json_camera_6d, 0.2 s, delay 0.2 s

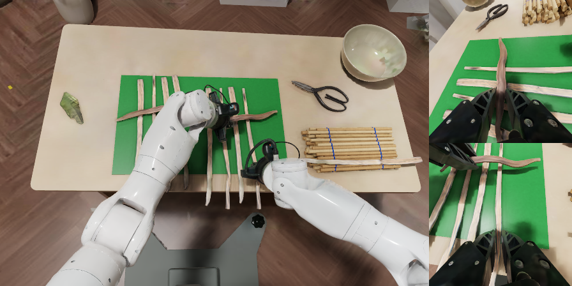R 129 69 922, -14 -8 99, 99 -11 13, 10. L 48 -75 950, 46 2 89, 20 97 -13, 15. Camera 890, 8 -36 -93
{"right": {"position": [0.129, 0.069, 0.922], "rotation": [-0.095, -0.991, -0.095, 0.985, -0.107, 0.134], "gripper": 0.010}, "left": {"position": [0.048, -0.075, 0.950], "rotation": [0.863, -0.240, -0.445, 0.203, 0.971, -0.130], "gripper": 0.015}}

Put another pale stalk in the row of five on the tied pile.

{"right": {"position": [0.163, 0.149, 0.892], "rotation": [-0.096, -0.991, -0.092, 0.986, -0.108, 0.131], "gripper": 0.000}, "left": {"position": [0.049, -0.075, 0.950], "rotation": [0.863, -0.240, -0.445, 0.203, 0.971, -0.129], "gripper": 0.000}}
